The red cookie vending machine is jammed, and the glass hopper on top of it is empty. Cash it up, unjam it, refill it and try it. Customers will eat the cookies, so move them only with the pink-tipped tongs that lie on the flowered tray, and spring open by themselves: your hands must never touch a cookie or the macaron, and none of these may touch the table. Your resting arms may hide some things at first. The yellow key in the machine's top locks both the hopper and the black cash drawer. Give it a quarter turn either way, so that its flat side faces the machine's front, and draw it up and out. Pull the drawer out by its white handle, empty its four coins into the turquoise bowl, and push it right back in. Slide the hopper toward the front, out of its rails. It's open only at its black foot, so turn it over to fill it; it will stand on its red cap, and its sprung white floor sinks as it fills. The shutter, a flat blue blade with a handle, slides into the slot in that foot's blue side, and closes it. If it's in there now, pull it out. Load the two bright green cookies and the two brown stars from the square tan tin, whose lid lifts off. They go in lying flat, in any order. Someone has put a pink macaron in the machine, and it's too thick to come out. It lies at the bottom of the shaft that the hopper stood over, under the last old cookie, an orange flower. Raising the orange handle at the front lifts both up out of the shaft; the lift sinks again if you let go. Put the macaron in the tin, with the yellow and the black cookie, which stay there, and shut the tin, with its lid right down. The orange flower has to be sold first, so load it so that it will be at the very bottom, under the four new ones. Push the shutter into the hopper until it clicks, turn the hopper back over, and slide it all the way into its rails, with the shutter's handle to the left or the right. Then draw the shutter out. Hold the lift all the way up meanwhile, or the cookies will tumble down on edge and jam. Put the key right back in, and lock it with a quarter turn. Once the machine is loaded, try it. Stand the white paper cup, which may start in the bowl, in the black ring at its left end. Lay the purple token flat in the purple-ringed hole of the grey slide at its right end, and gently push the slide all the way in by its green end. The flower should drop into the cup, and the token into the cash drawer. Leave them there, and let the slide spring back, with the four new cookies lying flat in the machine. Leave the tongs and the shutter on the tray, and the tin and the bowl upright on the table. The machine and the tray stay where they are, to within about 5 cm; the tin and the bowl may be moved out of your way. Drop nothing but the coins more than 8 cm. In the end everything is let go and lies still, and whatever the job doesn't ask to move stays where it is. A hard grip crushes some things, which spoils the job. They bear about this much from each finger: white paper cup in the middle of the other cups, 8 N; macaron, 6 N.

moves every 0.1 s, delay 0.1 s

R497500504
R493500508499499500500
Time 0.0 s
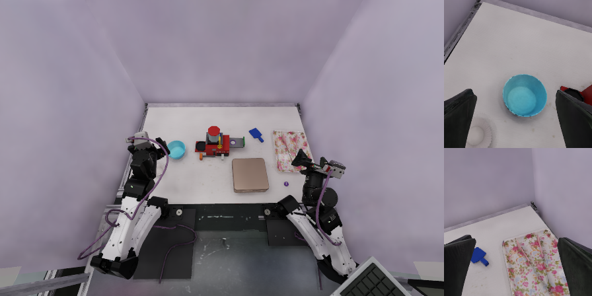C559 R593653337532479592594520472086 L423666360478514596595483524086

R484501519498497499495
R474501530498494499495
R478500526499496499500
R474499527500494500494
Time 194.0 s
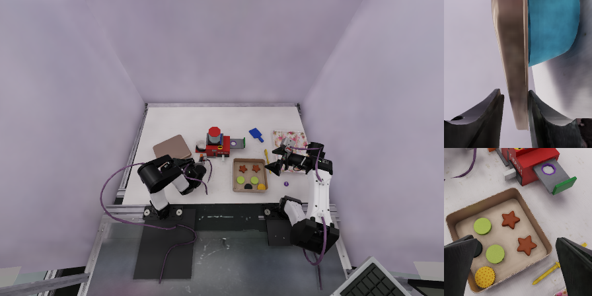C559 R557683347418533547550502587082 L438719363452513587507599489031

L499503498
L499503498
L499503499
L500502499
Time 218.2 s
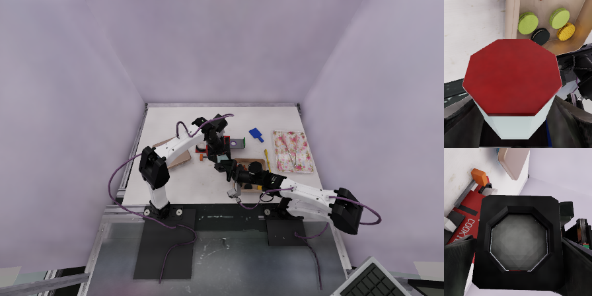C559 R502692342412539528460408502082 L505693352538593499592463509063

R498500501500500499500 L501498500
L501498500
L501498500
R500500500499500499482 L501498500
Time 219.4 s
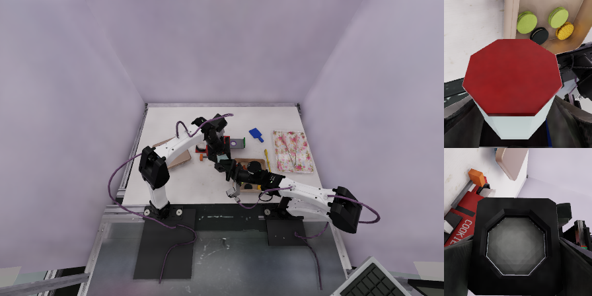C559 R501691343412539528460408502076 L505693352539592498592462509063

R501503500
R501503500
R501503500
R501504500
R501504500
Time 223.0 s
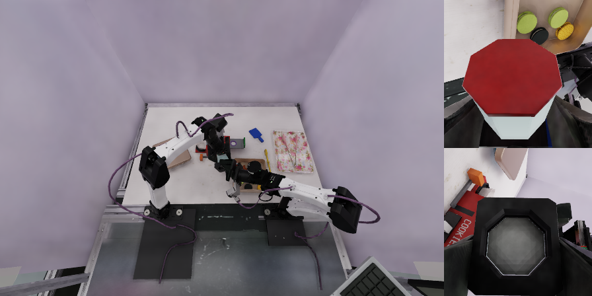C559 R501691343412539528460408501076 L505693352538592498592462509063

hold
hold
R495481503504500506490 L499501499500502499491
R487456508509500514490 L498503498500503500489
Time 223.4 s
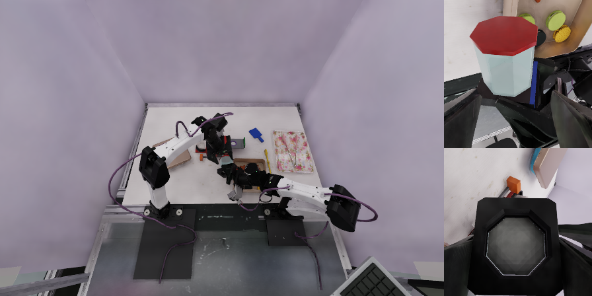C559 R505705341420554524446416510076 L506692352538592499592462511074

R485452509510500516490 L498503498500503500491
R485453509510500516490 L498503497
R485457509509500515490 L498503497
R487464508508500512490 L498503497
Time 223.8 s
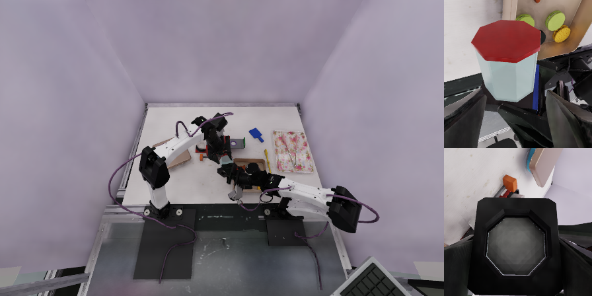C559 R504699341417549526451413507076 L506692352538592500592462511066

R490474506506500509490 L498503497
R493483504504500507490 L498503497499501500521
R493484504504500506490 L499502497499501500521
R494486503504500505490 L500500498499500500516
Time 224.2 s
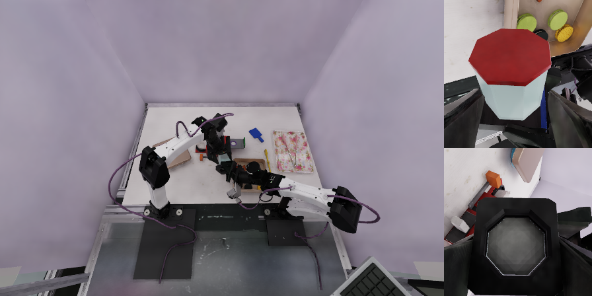C559 R502694343414543528457410504076 L505693352538593499592463509085

R498495501 L500498499
R500503499 L500498500
R502507498 L500498500
R502508498
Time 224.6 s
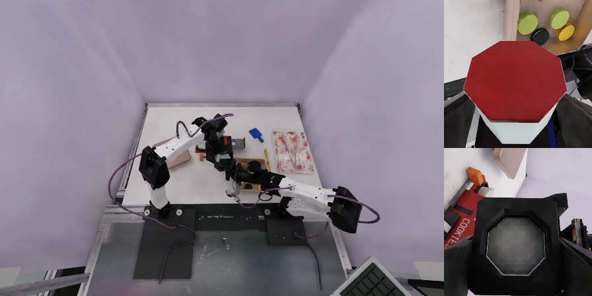C559 R501690343412538529460408501076 L505693352538593498592462509086

R502508498 L497494499
R502508498 L493490497499500501500
R502508498 L488480497
R502508498 L483469496
R502508498 L482459498
R502507498 L480456500
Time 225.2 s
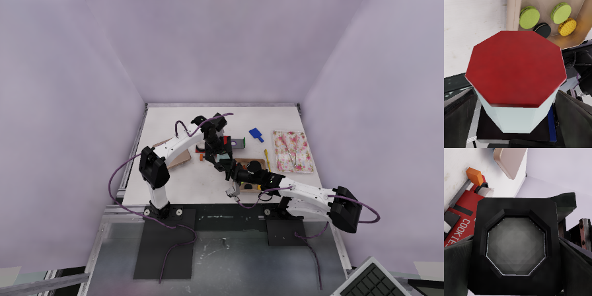C559 R501691343412539528460408501076 L503689351537593497592463508086

R502507499 L481460500
R502506499 L482467499
R502504500 L486477498499500501500
R501504500 L489485498
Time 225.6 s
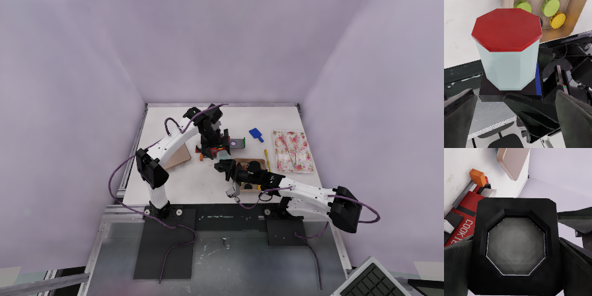C559 R501691343413540528459409502076 L500677352540592500592461508086

R501503500 L492494499
R501502500 L494496499
L496497501
L496498502
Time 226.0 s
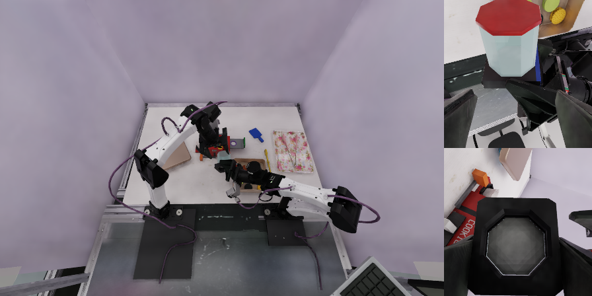C559 R501692343413541528458409502076 L499676351539592499592461508086

L497498502
L497499502
L498500502
L498502501
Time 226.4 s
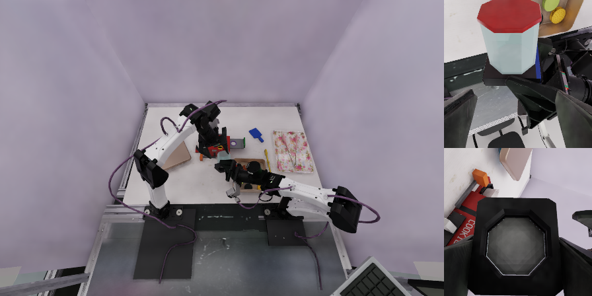C559 R501692343413541528458409502076 L498675352539592499592461508086

L500502501
L500502501
L501502501
hold
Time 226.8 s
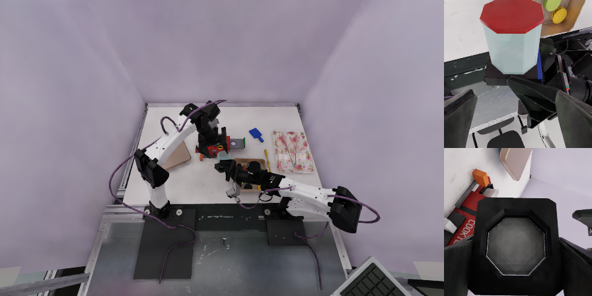C559 R501692343413541528458409502076 L498676352538592498592462509086

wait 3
R500498501496501501490 L494494503506499502500
R499497502493502502490 L488488506511498504500
R498494503485503503490 L482485511518498506493
R497489506479505505490 L477482514523497507493
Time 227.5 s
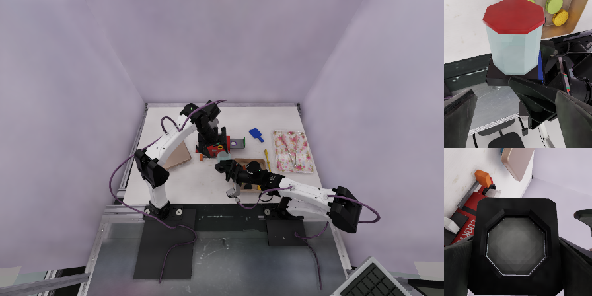C559 R502694342414542527458410506076 L497675353536593502593464508085

R494485507474506506490 L473490514526497509488
R493485508471507508490 L472499515528497509493
R494491505469506507490 L471517515528497511489
R495498503468506507490 L473529517528497512494
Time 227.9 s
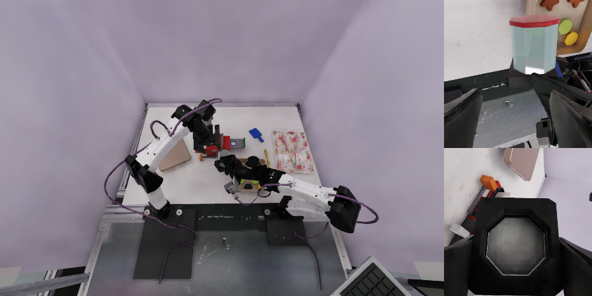C559 R501691345413544524464412529076 L488674355528594521596471504072

R495502503468506507490 L476533521531497512489
R494502502468506507490 L478531527533497511493
R493501503468505508490 L480527532536497509490
R492500503468505509490 L482523535537496508494
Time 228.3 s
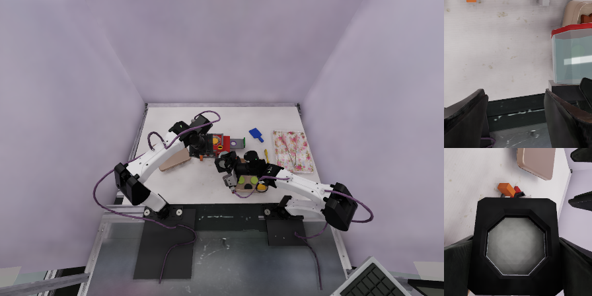C559 R502696347414547519470423556076 L480687356515591540599484500061

R492499503468505509490 L486523536537496506492
R491499502469505509490 L489523536535496505495
R490497501469505509490 L491525533532496503493
R490496501470505510490 L492527529528496503500
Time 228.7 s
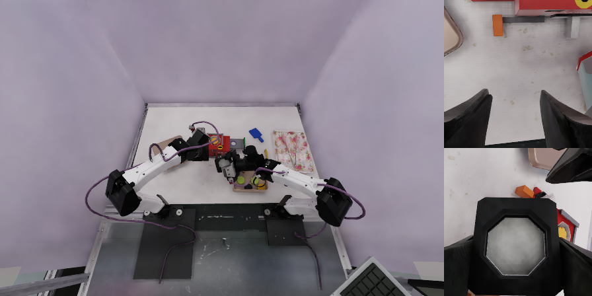C559 R501700349413547513479440577076 L474699360507580560600493497052

R491493501477503509490 L497515524523496501500
R491493502477503509490 L498515520521497501500
R490492504477503510490 L497517518520497500500
R489489504482502509490 L496516514516497501500
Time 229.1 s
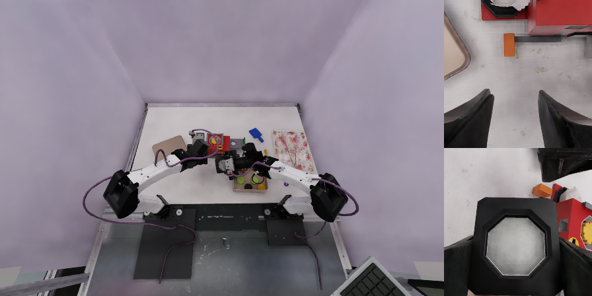C559 R501704349412547508486459590076 L472709364504571570600497497050

R490495505480503510490 L494515509513497501500
R489498504478503510490 L497509510512498501500
R489505506475504511490 L497509506509498501500
R490512506472505510490 L495508502506498502500
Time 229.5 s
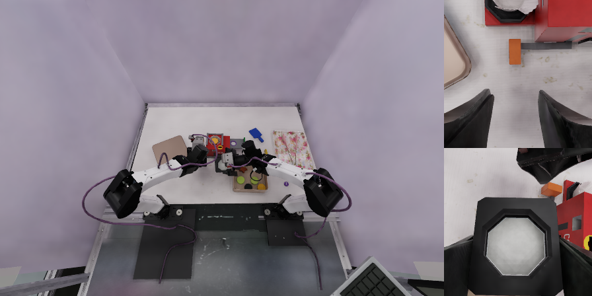C559 R500708350411544505493476597076 L470715364503567574600499498050

R491513504475504510490 L498502503506498501500
R492513501478502510490 L498500503506498501500
R494511499484500509490 L497500502505498501500
R495510497489499507490 L497501502505498501500
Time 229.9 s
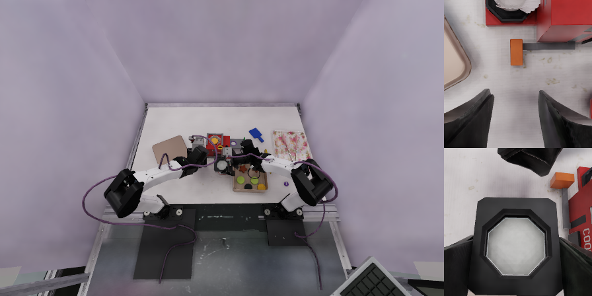C559 R499715352409541502501496600076 L470715364503566575600499498050

R496509496493498506490 L497501501504498501500
R497508496495498505490 L497501501504498501500
R498508496496497505490 L497500501504498501500
R498508496496497504490 L498499502503498501500
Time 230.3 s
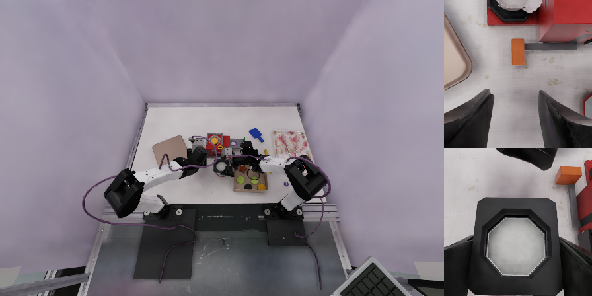C559 R498719352408539502502499600076 L470716364501565576600500498050

R498504496497497504490 L499498502
R500503496496498502490 L500497502
R501503495496498501490
R502504495495498501490
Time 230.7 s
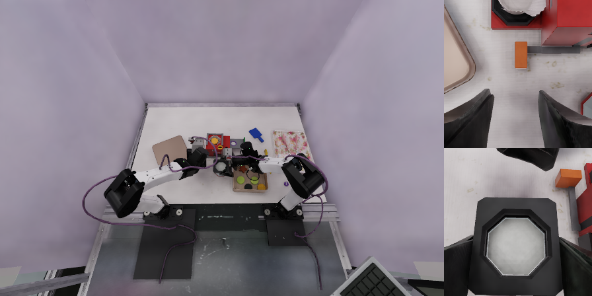C559 R498719352407537502501498600076 L469715365500563577600501500050

R502504495495498501490
R502503495495498501490
R502503495495498501490
R502503495496498500490
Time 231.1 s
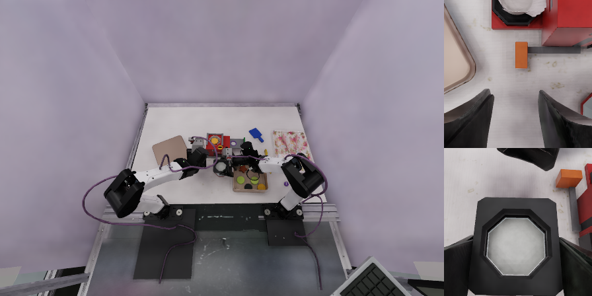C559 R498719352407536500500500600076 L469715365500563577600501500050

R501503495497499500490
R501503496
R501503497
R501502498
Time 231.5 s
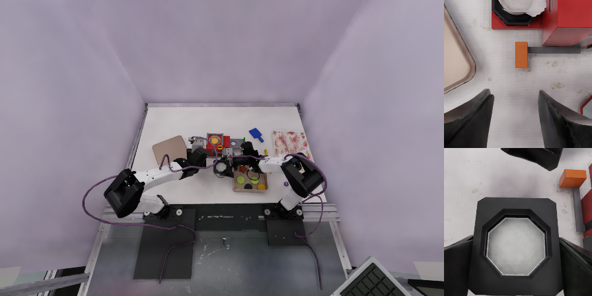C559 R498719351406535499499501600076 L469715365500563577600501500050

R501503498
R501503498
R501503498
R501502499
R501502499
R501502499499500499514
R501502499499500499511
R501502499499500499510
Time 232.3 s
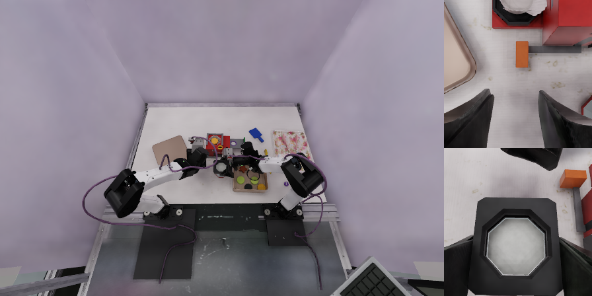C559 R498720351406535499499502600085 L469715365500564577600501500050

hold
hold
R499499502
R499499502
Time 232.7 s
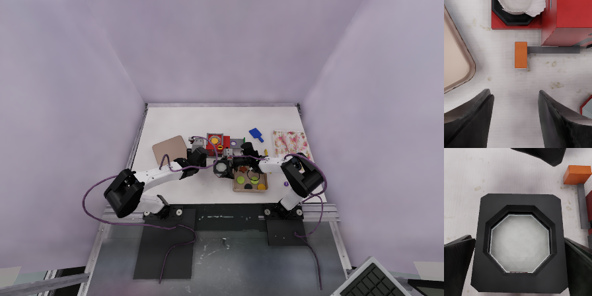C559 R498720350407536498499503600086 L469715365500564577600501500050

R499494502
R499490502
R499484502
R498478503
R498473504503500502500
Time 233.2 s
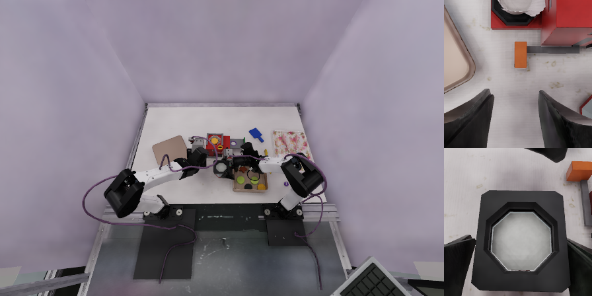C559 R499721349407538497499506600086 L469715365500564577600500500050

R497473505504500502500
R496473506504500503500
R496474506504500503500
R496474506504500503500
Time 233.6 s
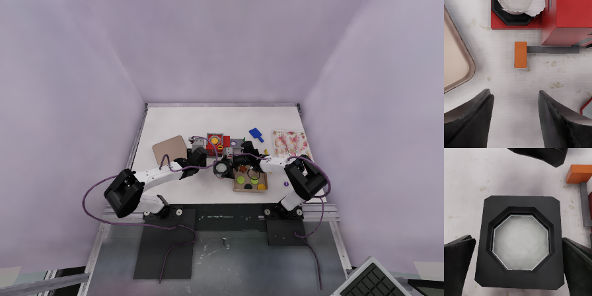C559 R499718349408538497499506600086 L469715365500564577600500500050

R496473505505500503500
R496473506505500503500
R496474506505500503500
R496477506505500503500
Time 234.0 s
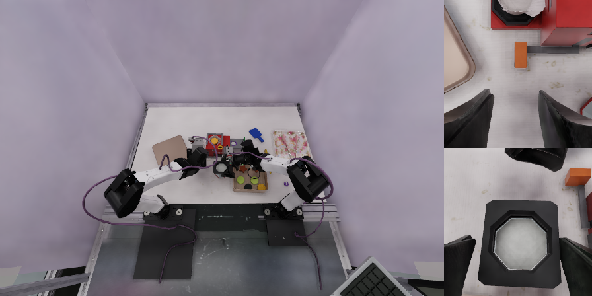C559 R499715349408538497499506600086 L469715365500564577600500500050

R496480505505500503500
R496482505505500503500
R496481506505500503500
R496482506505500503500
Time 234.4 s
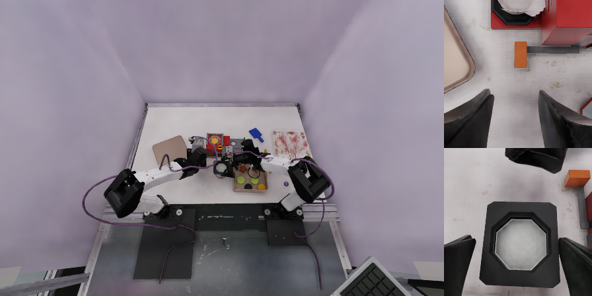C559 R499715349408538497500507600086 L469715365500564577600500500050

R496482506505500503500
R496483506505500503500
R498488504504500502500
R499496502
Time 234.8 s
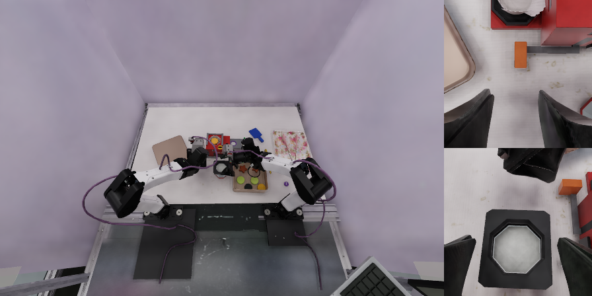C559 R498710351407536498499503600086 L469715365500564577600500500050

hold
R500503500
R501503501
R501503501
R501503501
R500503500
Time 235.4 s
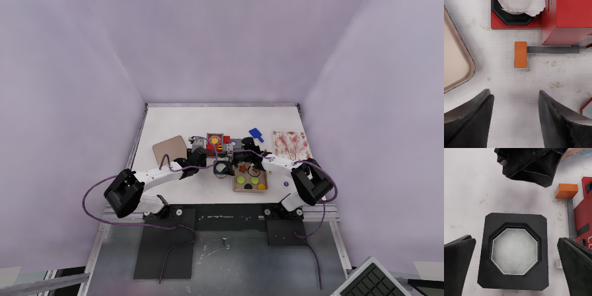C559 R498710351406535498499502600086 L469715365500564577600500500050

R500503500
R500502500
R501502500
R501502500
R508498502500503500500
R514493504500506500500
R526489508500510501500
R536486509501514501500
R544489509499517500500
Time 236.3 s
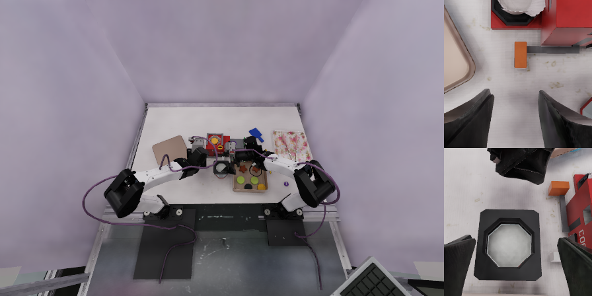C559 R503706354406534506506499600086 L469715365500564577600500500050

R546493509498518499500
R543497508496517499500
R544502508495517499500
R545504507494517499500
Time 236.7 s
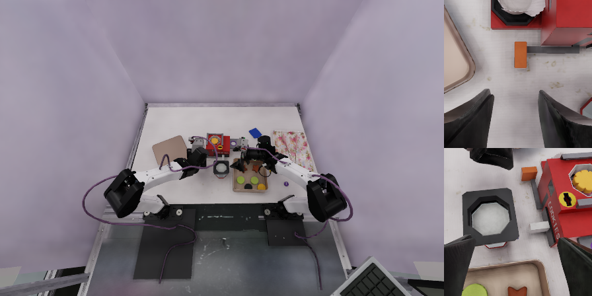C559 R516702358408533522523497597086 L469715365500564577600500500050

R547505508494518499500
R547505508495518500500
R546506508495518500500
R546509508495518500500
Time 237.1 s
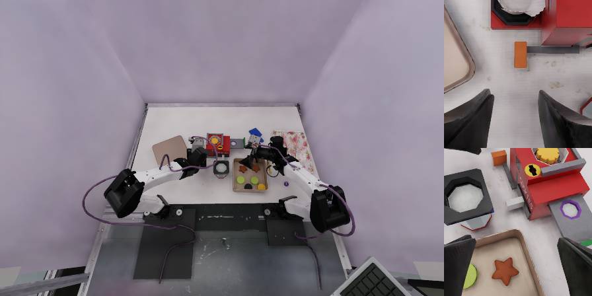C559 R531700363414533539541498591086 L469715365500564577600500500050

R545510509495518500500
R545510509496518501500
R545510509496518501500
R530509504496512501500
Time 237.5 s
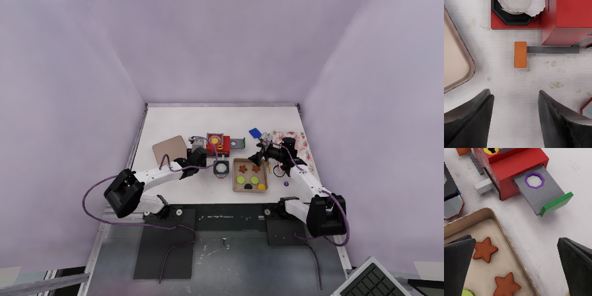C559 R546701368423534555558499581086 L469715365500564577600500500050

R530507504497512501500
R531507505497512501500
R541507508498516501500
R532507505498513501500
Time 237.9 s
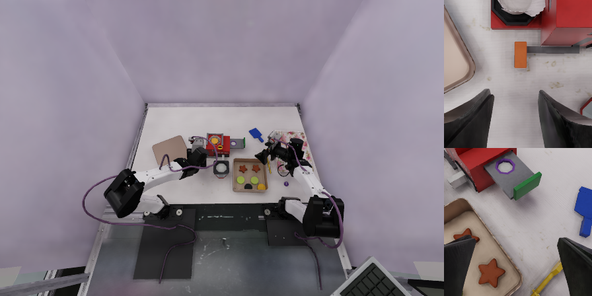C559 R557701371432534565569499572086 L469715365500564577600500500050

R530507505498512501500
R531507506499513502500
R541506510499516502500
R533506509499514501500
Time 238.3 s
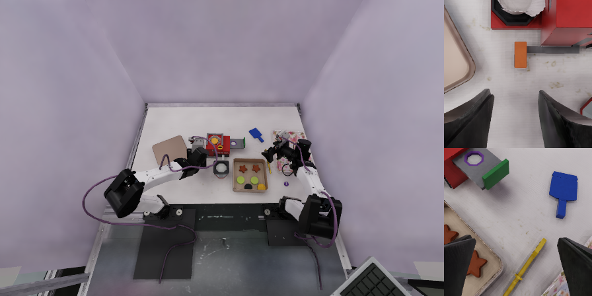C559 R568702373441534574578500562086 L469715365500564577600500500050

R532506510499513501500
R534504512500514501500
R543502515501517501500
R536500514502515501500
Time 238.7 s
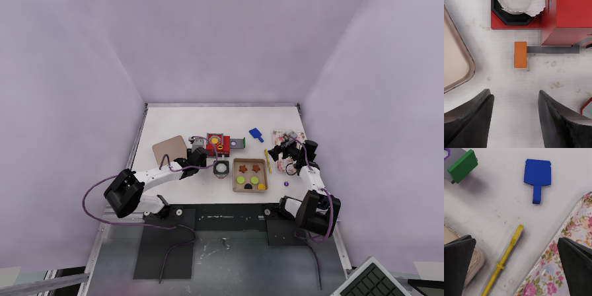C559 R578704376452535580586501551086 L469715365500564577600500500050

R535498515503515500500
R538497517504515500500
R546498519504518500500
R539497516503516500500
